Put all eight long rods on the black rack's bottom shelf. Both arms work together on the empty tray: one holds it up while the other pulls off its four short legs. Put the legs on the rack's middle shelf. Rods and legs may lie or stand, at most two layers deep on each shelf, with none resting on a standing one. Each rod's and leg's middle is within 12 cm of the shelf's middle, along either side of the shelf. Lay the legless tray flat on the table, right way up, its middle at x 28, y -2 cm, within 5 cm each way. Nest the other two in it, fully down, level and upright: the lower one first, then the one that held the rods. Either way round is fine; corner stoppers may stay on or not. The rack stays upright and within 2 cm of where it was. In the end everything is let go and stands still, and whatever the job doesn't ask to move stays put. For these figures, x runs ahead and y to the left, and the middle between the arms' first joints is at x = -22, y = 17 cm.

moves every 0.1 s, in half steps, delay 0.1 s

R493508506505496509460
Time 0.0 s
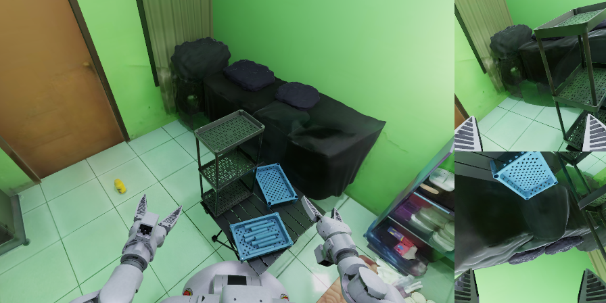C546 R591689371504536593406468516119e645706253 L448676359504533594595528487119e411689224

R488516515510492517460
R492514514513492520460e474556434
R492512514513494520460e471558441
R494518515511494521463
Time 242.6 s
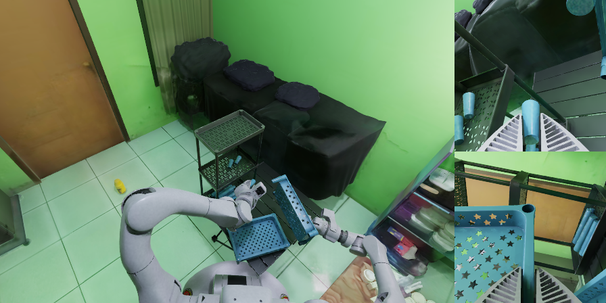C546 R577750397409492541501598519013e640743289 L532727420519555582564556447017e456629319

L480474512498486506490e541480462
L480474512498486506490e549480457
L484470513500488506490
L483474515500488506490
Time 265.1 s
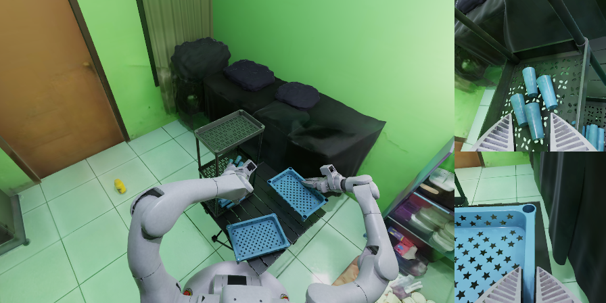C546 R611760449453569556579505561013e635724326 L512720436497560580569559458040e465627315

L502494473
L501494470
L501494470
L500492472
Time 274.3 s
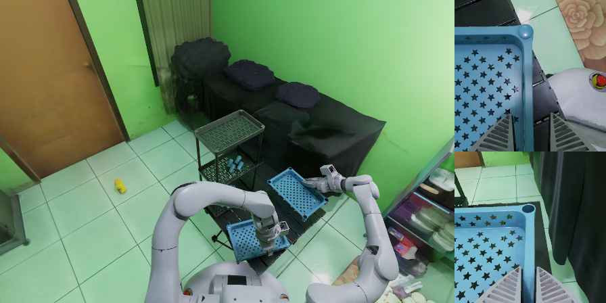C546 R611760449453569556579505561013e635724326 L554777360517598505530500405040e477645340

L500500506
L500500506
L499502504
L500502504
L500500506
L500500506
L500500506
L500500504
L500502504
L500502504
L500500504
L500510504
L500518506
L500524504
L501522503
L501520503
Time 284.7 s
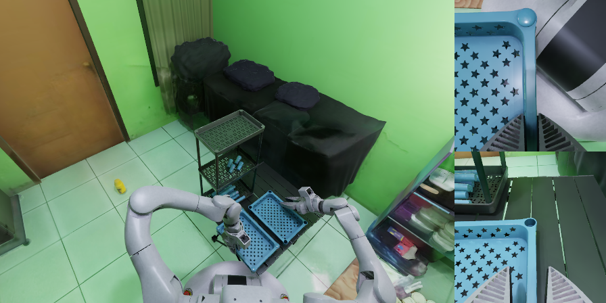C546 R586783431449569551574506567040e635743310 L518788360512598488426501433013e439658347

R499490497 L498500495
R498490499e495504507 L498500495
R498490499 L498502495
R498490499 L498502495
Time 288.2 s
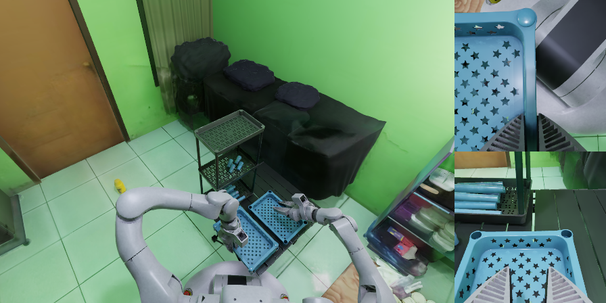C546 R572778420447564556574504567040e635748300 L513774356512599488425501434013e432651339

R473514476501500503500 L482480480
R475512477e501508475 L481480482
R475514475501500503500e504504474 L481480482
R478508480 L481480482e488482471
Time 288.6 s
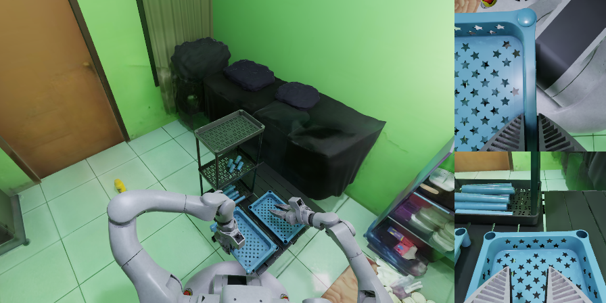C546 R567779416446562556574504567040e634751297 L510771353512599487425501434013e429650335

R478510480502500501500 L483482483e489482472
R477506482504500501500 L489480485
R476510478 L486480482
R475510477 L483480478
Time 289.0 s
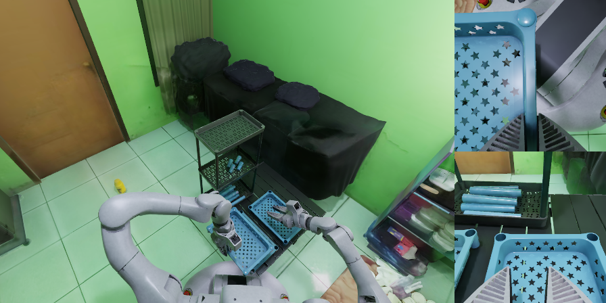C546 R563779413446561558574502567040e634752294 L507768350512599488425500434013e425648330

R476508478501500503500e501502477 L484480481
R476508480e502502473 L484482481
R476508480504500501500 L482482480e487486467
R476504480 L483480478e490484466
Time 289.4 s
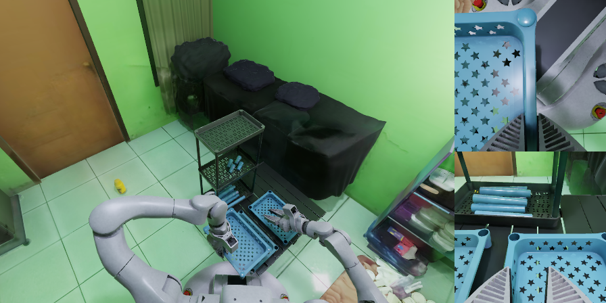C546 R558780408445559559574502567040e633754290 L502765346511598487426499433013e421647325

R477506482 L489478485
R479506483501502503500 L493486491
R479508481503502503500e498506473 L500494494
R478508479e499502474 L501498496e511486494
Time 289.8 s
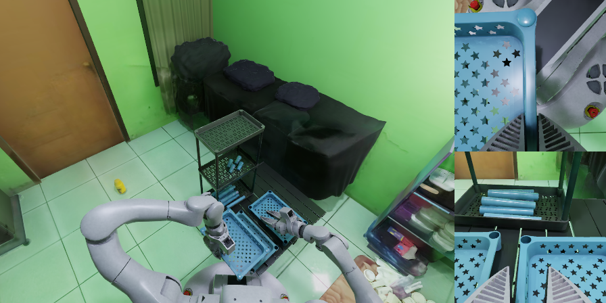C546 R553780405445557561574501567040e632756287 L500762345512599488425501433013e419645320

R484506485 L501500496e514484492
R487502489 L504496501
R485502488502500501500 L504496500
R484506485 L503498497
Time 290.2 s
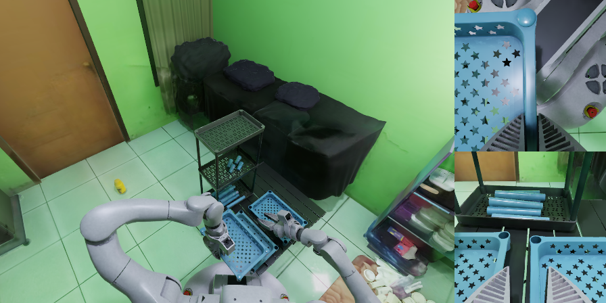C546 R551780403444556561574501567040e632756284 L500762344511599487425500434013e420644319

R487506489502500501500 L503498497
R490504492 L503498497e514484492
R490502494504502501500 L503498497e516482491
R491500494 L506496502
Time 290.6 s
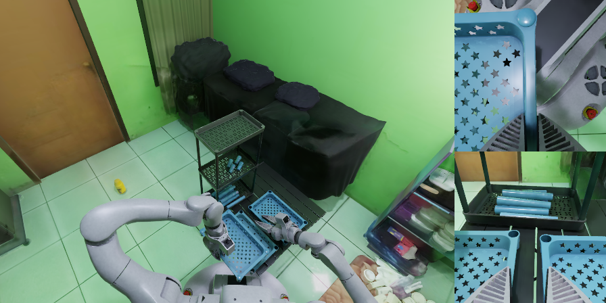C546 R548781400444556561574500568040e631758282 L500763344512598487425500433013e421643319

R491502494 L504498501
R493502497
R491502494
R490504492 L503498499e514486492
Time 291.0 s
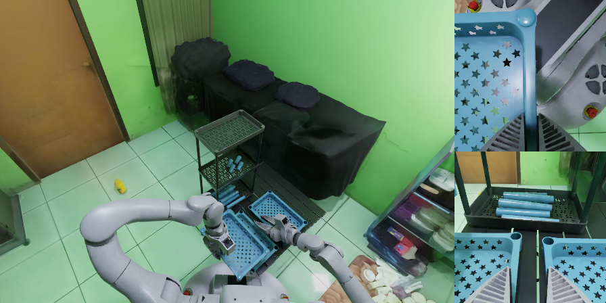C546 R546780399444554563574499567040e630759281 L500762344511599487425500434013e422641318

R493506491499500502500 L503498499e516484491
R492508493e500500485 L504496501
R493506495 L504498500
R493502495
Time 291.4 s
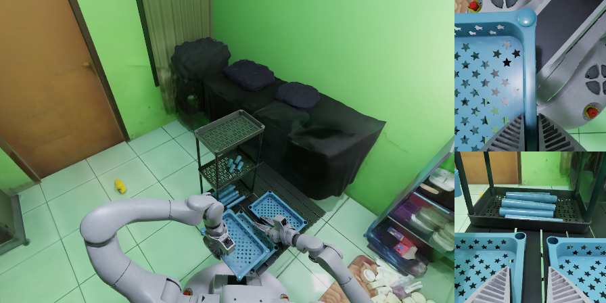C546 R545780398444554562574500567040e630759280 L500762344512599487425500434013e424640317

R490504492501500503500
R490504492
R491504494 Le513488494
R494502498 Le514488492
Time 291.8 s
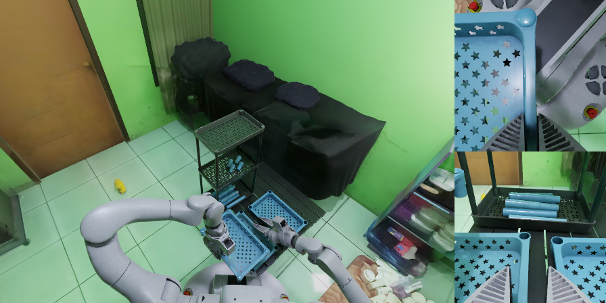C546 R544781397443554562574500567040e630759279 L501762344512598487425500433013e424639316

R495502496
R491504494
R493506495
R495506496
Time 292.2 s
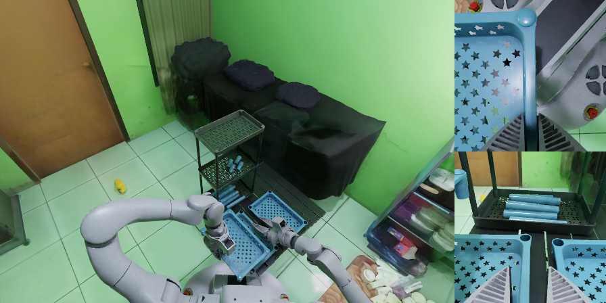C546 R543780397443553563574500567040e629760278 L501762344512598487425500434013e425638316

R499504497
R499504497
R499506497
R499506497
R499504497
R498504499
R498504499
R499504497
R499504497
R500504500
R500506500
R501506498
R498516499
R498528499
R496534499500502500500
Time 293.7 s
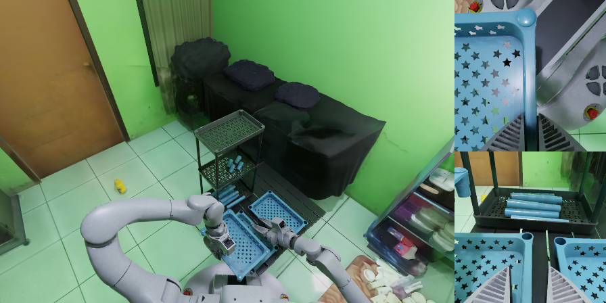C546 R542782396443553563574500567040e629760277 L501762344512598487425500434013e425638316

R498536499
R498536499
R498536499
R497532497
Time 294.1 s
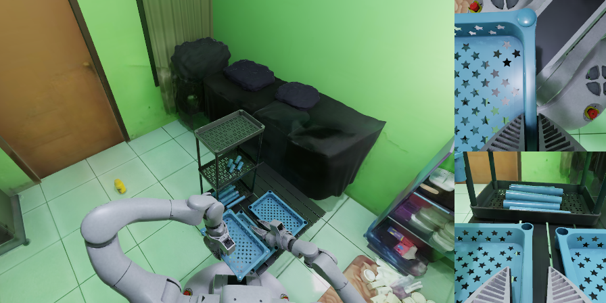C546 R542788396444553563575499567040e629760274 L501762344512598487425500434013e425638316

R499530497
R499532497
R499522497
R499510497
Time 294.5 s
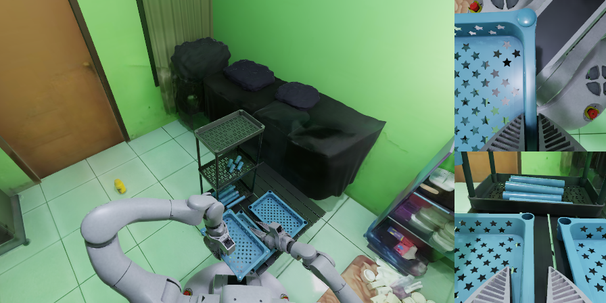C546 R542793396444553563575499567040e628760272 L501762344512598487425500434013e425638316

R500506500499502502465
R500506500499502502465
R500506500500500500484
R498506499500500500490
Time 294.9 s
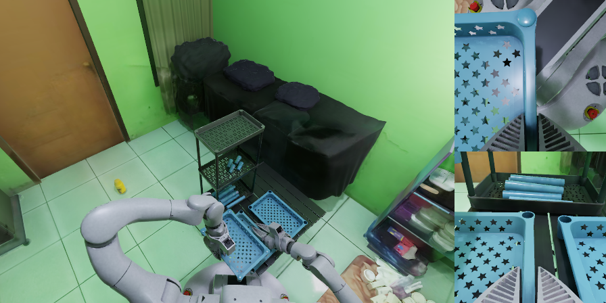C546 R542793396444553563575500566016e628761272 L501762344512598487425500434013e425638316

R500506500500500500490
R501506498500502500490
R501506498
R501506498
R501494498
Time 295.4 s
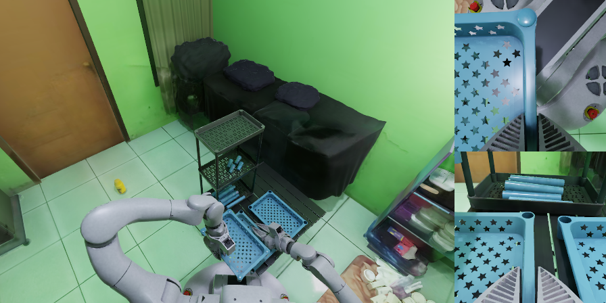C546 R542793396444553564575499566016e628761272 L501762344512598487425500434013e425638316

R501484498
R500474500
R500468504
R500466504
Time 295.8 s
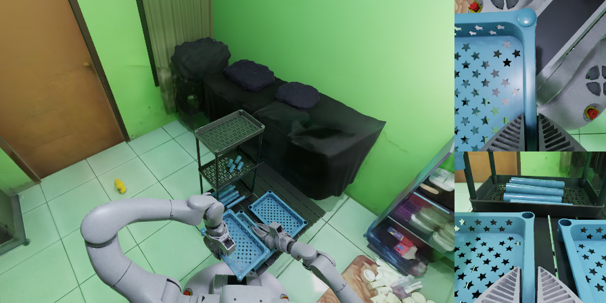C546 R542789396444554563575500566016e628761273 L501762344512598487425500434013e425638316

R500466504
R500466504
R500466504
R501466503
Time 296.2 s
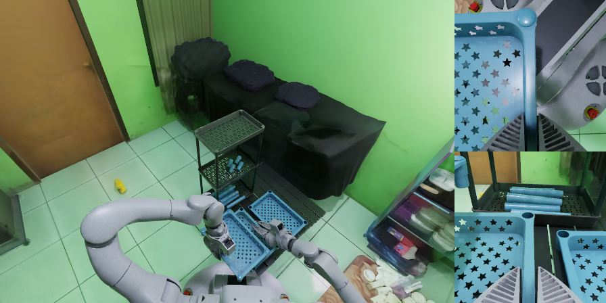C546 R542784396444554563575500566016e628761276 L501762344512598487425500434013e425638316

R501474503
R500486504
R500494504
R501496503
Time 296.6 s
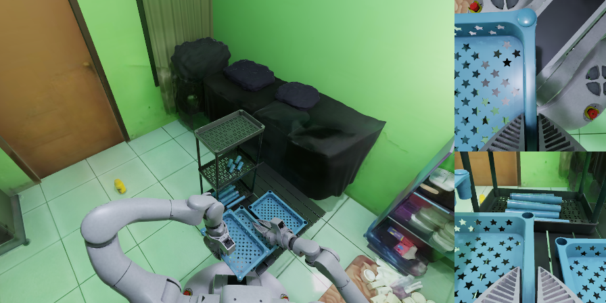C546 R542780396444553564575499566016e628761279 L501762344512598487425500434013e425638316

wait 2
R510498508
R519498516499500502490
R526500521
R525498523499500502490
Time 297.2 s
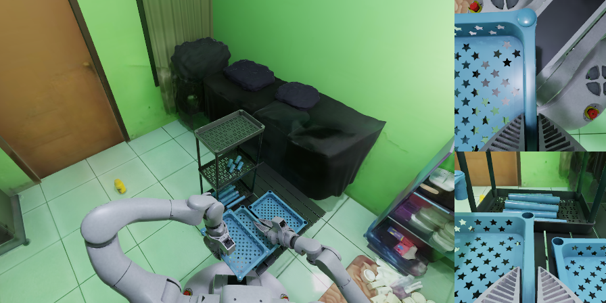C546 R544780398444553563575500566016e629760279 L501762344512598487425500434013e425638316

R525500523
R527496525
R525494523501502503490
R525494523
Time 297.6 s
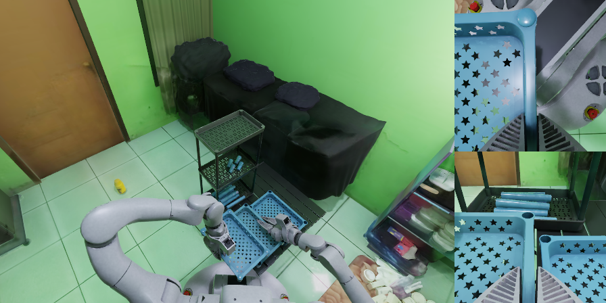C546 R548781401443554562575502566016e631758280 L501762344512598487425500434013e425638316

R525496523499500502490
R525498523
R527492525501500503490
R527494524
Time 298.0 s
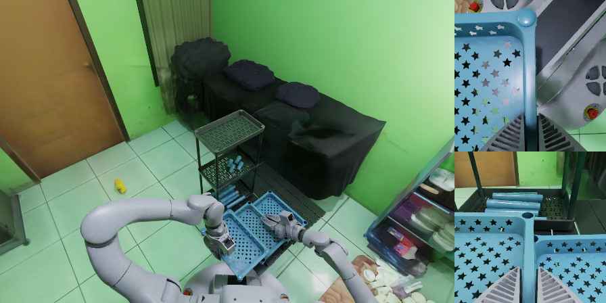C546 R553781404442554561575504567016e632757281 L501762344512598487425500434013e425638316

R528494526499502502490
R527494525
R521496519
R519498516496500505490
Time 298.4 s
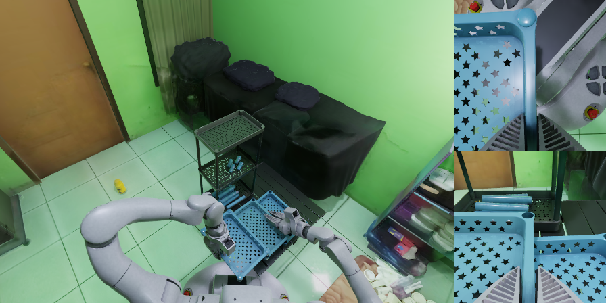C546 R559780409442553561575506566016e633755283 L501762344512598487425500434013e425638316

R522496521494500509490
R522494521494500510490
R522492521493500512490
R522490521490500515490
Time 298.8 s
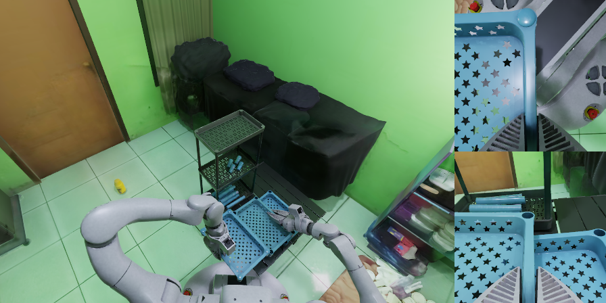C546 R563780411439553559575513565016e634754286 L501762344512598487425500434013e425638316

R523490524488500515490
R524490522489500513490
R522490520489500513490
R519492516490500513490
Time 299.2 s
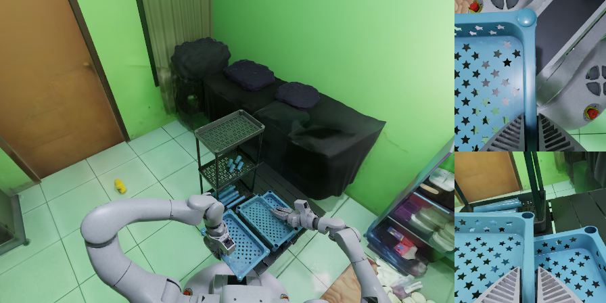C546 R567779415433551554572528564016e635752292 L501762344512598487425500434013e425638316

R518492516491502512490
R516492515492500510490
R515494512492500510490
R516492513493500508490
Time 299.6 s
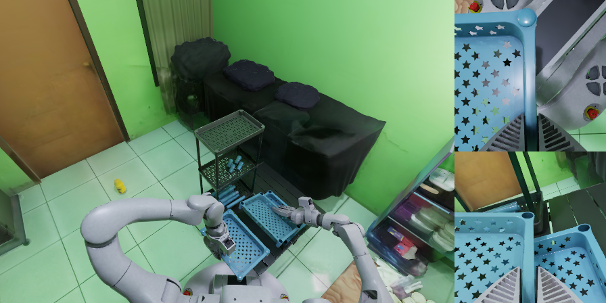C546 R570778418429549551570537562016e635750297 L501762344512598487425500434013e425638316

R512494509493500508490
R511492511495500507490
R509496510495500507490
R508498507496500505490
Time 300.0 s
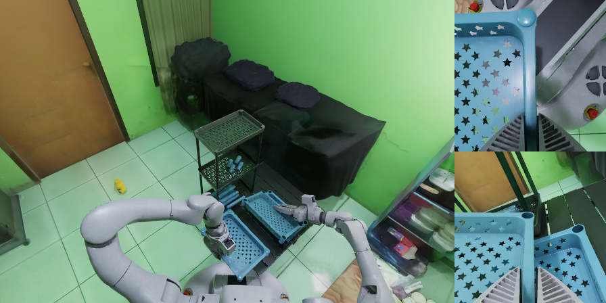C546 R572777419426548548567543560016e635749300 L501762344512598487425500434013e425638316

R509498506496502505490
R507498505496500505490
R505498504496500505490
R508498507497500503490
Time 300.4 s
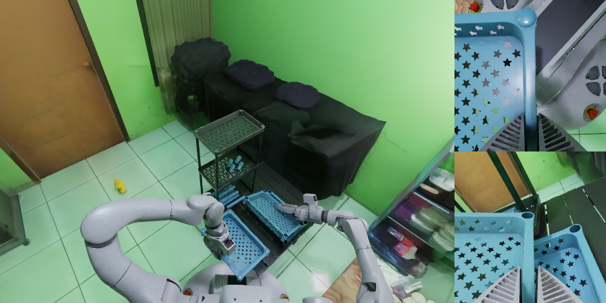C546 R573777420425546548566546559016e634749302 L501762344512598487425500434013e425638316

R507500505496500505490
R509498506
R507500505497500503490
R507502505494500504490
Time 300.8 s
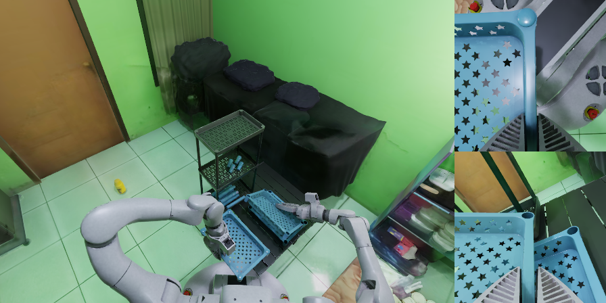C546 R574776421424545546565550558016e634748304 L501762344512598487425500434013e425638316

R508500507494500504490
R508498507
R506498507497500503490
R505500504
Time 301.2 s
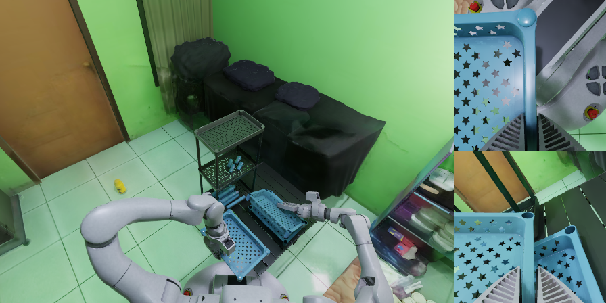C546 R575776422423545545563553556016e634748306 L501762344512598487425500434013e425638316

R505500504
hold
hold
hold
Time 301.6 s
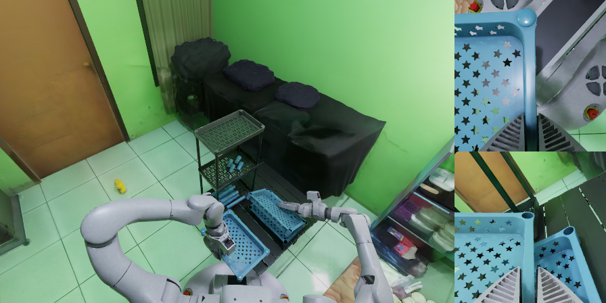C546 R576776422422545545563554556016e634747307 L501762344512598487425500434013e425638316

hold
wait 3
R508502507499500502490
R516506515
R521502523
